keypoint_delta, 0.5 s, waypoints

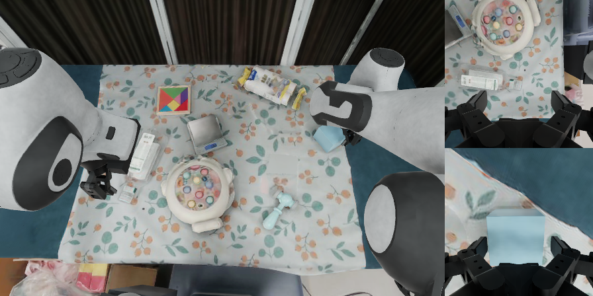R 335 791 404, 0 100 -3, 52 -3 -85, 85. L -236 556 199, -1 100 0, -13 0 -99, 85. Camera 857, -2 91 41, 100 2 0

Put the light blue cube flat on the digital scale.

R501529505526497461470503553
